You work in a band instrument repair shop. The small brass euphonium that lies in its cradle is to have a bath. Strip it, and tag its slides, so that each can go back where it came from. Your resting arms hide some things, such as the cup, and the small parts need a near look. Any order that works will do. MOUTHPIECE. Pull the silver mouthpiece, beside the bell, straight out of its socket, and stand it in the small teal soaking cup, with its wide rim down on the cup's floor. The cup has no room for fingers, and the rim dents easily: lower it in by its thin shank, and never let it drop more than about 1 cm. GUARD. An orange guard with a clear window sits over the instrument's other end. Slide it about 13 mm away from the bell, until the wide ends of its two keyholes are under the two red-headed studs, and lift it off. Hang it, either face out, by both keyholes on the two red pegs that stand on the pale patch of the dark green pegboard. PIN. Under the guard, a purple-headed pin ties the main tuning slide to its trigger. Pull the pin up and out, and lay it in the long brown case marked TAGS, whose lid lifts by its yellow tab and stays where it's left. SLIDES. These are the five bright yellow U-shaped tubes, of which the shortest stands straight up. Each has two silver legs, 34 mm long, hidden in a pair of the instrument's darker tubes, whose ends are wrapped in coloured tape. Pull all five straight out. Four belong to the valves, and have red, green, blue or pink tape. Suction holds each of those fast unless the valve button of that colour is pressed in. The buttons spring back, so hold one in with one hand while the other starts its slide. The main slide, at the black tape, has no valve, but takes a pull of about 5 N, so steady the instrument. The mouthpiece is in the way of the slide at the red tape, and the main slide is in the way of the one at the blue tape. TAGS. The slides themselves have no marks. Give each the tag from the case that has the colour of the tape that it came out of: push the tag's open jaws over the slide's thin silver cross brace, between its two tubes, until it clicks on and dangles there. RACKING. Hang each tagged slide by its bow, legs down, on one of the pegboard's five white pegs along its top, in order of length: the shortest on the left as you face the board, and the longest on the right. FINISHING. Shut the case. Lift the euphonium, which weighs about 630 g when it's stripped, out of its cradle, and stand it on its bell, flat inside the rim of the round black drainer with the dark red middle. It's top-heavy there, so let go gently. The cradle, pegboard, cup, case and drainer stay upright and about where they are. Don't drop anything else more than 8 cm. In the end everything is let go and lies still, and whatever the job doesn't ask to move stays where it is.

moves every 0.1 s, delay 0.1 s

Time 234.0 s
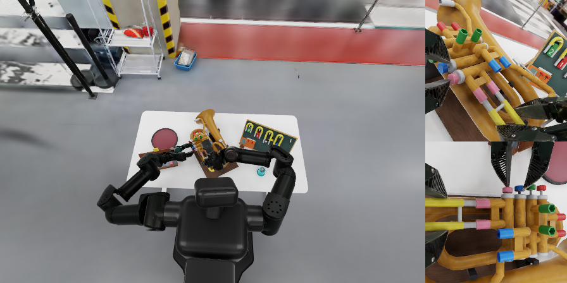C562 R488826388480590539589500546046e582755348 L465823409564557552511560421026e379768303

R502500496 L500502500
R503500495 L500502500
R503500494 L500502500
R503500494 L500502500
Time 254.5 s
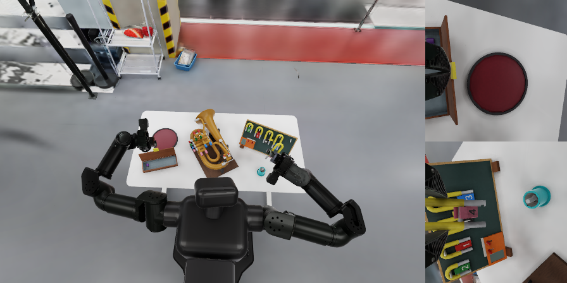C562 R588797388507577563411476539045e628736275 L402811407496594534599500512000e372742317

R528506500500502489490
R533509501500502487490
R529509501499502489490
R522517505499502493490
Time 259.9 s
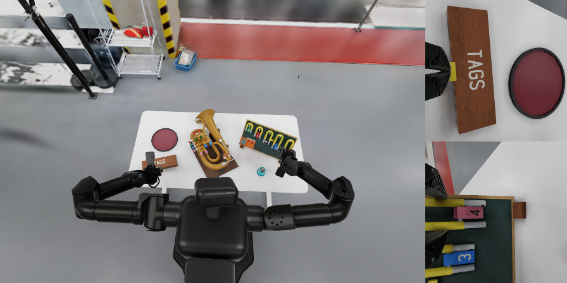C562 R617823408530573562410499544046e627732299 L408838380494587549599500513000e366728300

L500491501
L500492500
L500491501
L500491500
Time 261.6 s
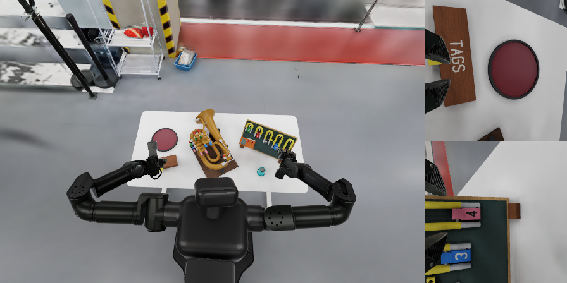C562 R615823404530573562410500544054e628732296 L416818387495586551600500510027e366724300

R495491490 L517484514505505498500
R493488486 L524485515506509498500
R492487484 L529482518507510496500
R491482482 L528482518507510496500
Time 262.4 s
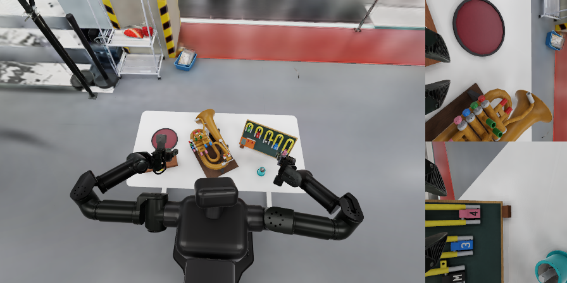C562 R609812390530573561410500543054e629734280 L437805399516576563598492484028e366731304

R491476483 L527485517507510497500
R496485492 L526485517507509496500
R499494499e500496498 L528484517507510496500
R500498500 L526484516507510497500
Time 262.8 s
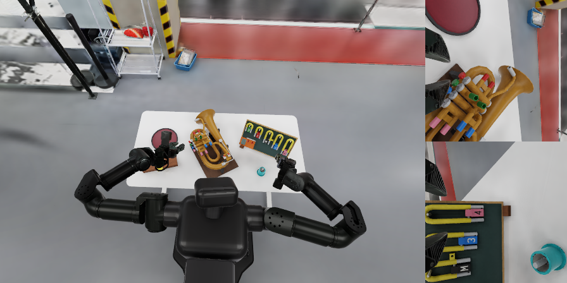C562 R606805385530573562410499544054e628734273 L448799406530568567594490468028e368737308

R499499500 L514490510511520514500
L503497504516531531500e505511511
L502496502518534535500e504508509
L504496501517531532500
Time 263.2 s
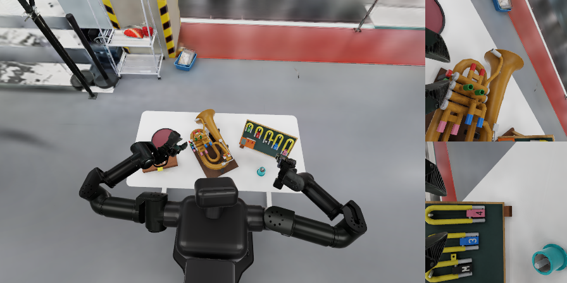C562 R606805385530573562410499544054e628733273 L452796409535565567575524438028e370742312

L504498498509519519500
L504501497508518518500
L501500499508516516500
L502502496510522523500
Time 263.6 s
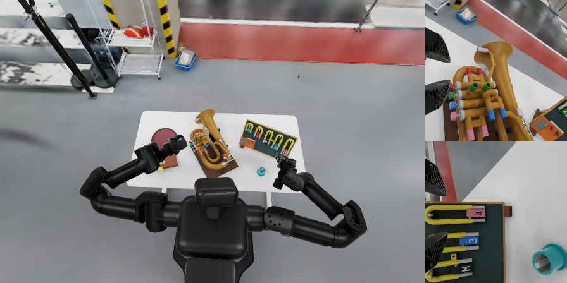C562 R606805385530573562410499544054e628733273 L453795410535564568540555427028e370741312

L501501498515530532500
L502503496518536539500
L501505494519539543500
L499507494520541546500
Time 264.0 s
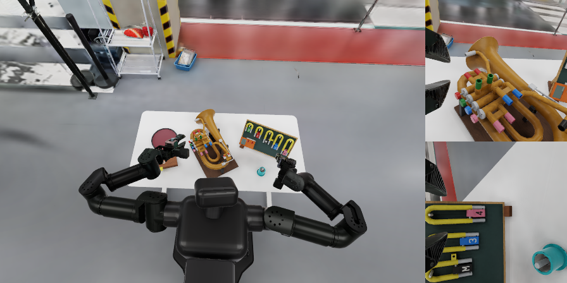C562 R606805385530573562410499544054e628733273 L454793410536563569489576436028e369740311

L510510500509530535508
L521511506496515521508
L533501512493507509506
L535497514493506507510
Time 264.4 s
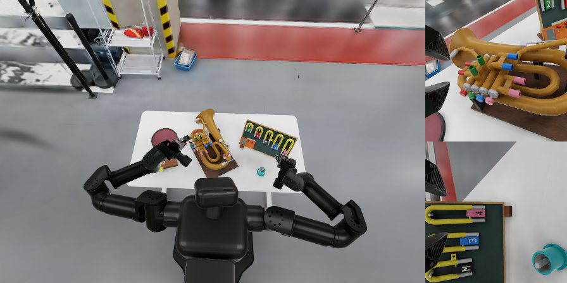C562 R606805385530573562410499544054e628733273 L460797410532572561440566454035e373744317

L535498513492506508508
L534498513493505508506e534522542
L534499513493505508509e537517541
L535500512492505507508
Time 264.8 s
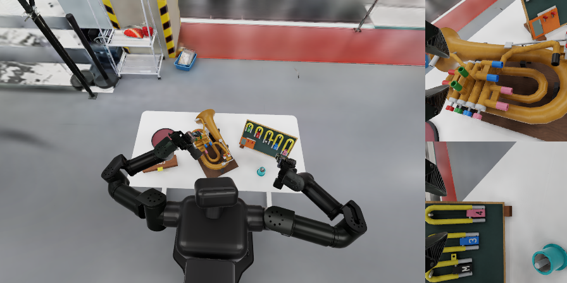C562 R606805385530573562410499544054e628733273 L474797415526583550429552452043e385752334

L533499512492505508506
L533499512492505508510
L535500513492506508508
L533500512492505509506
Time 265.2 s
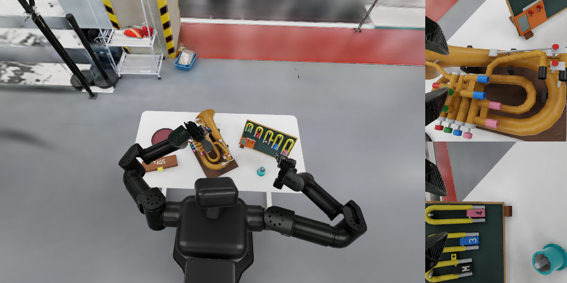C562 R606805385530573562410499544054e628733273 L487798419519591537421537452053e403753349

L531504512493505509509
L532509513493505508508
L528511512492504508506
L516506507495502505500
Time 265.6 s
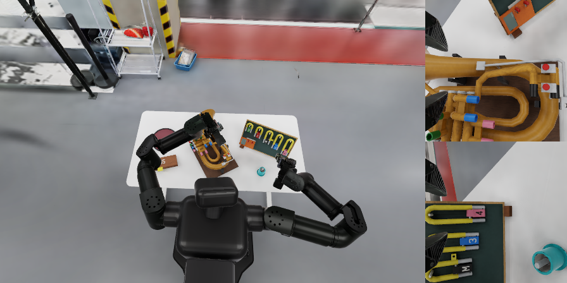C562 R606805385530573562410499544054e628733273 L501800423510596526414522455062e421749359

L505510505
L501518504e502497501
L502520502e502497501
L499514503
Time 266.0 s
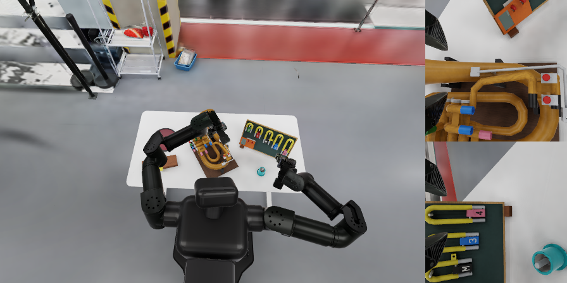C562 R606805385530573562410499544054e628733273 L504805425508597523413518455063e428747361

L501511502
L501510501
L501510500
L501509500
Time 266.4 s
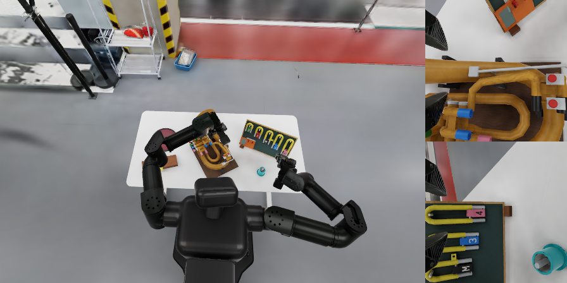C562 R606805385530573562410499544055e628733273 L504809426508597524413518454063e429747361

L502509500
L501509500499501501500
L501507500
L501503499
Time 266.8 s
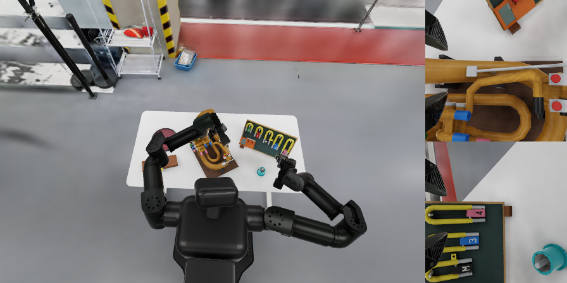C562 R606805385530573562410499544055e628733273 L505812427507597523413517455063e430748361

L501502499
hold
hold
L500501498
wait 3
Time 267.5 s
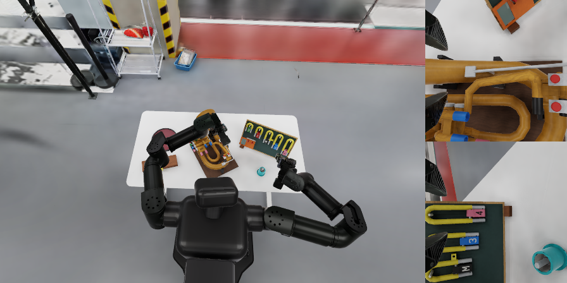C562 R606805385530573562410499544055e628733273 L505813427507597523412517455063e431748361

hold
L502512503
L504524505
L504531505500500500496
L503530506
L502528506
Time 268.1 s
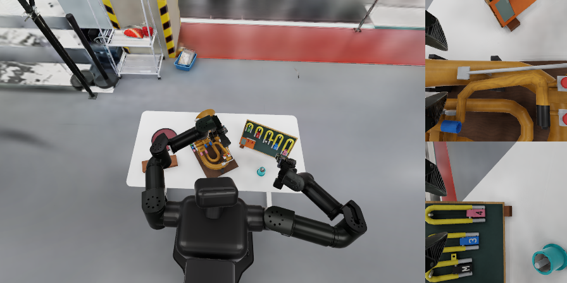C562 R606805385530573562410499544055e628733273 L506822429508597523412518455062e434751361

L502524505
L501519504
L501515503
L502512503
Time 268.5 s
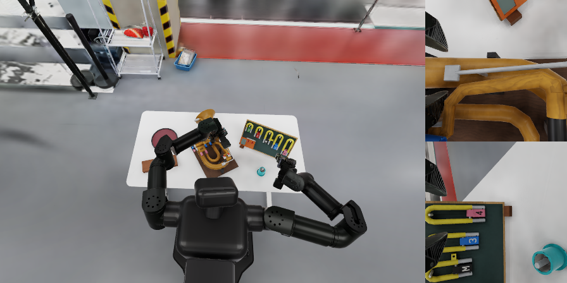C562 R606805385530573562410499544055e628733273 L507831431507597523412517455060e438753360

L502510502
L501508502
L501507502
L501507502
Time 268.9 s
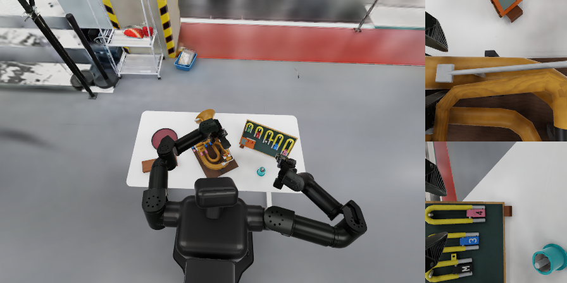C562 R606805385530573562410499544055e628733273 L507835432507597523412517455060e440754360

L501507502
L499505500500500500485
L498503499500500500485
L498501499500500500468
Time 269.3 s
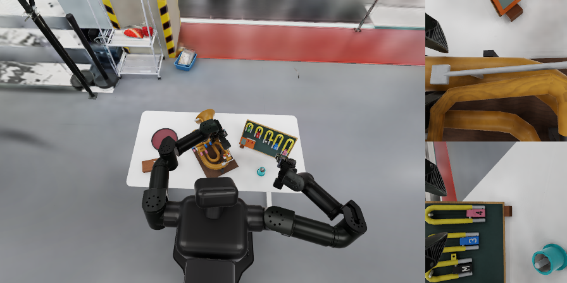C562 R606805385530573562410499544055e628733273 L507837432507597523412517455054e441755360

L500501500501500500474
L500501500501500500476
L500501501500500500476
L500501501500500500476
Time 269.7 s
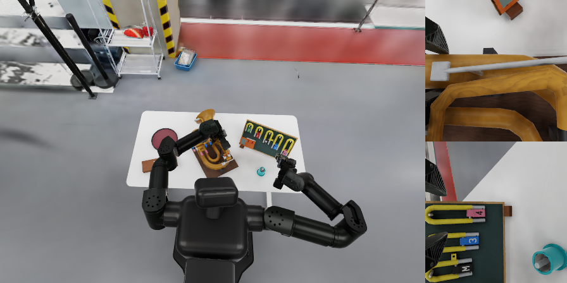C562 R606805385530573562410499544055e628733273 L507836432507597523412517456050e441755360

hold
hold
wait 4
L500494500
L500487500
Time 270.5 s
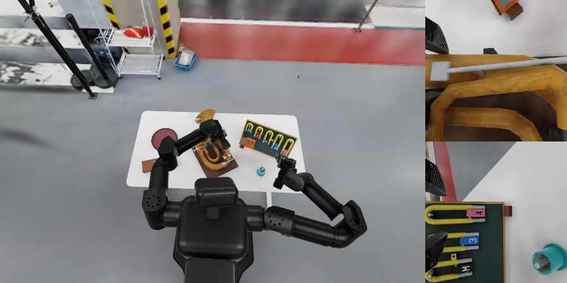C562 R606805385530573562410499544055e628733273 L507836432507597523412517456050e441754360

L500479501
L502473504
L502471505
L501471504
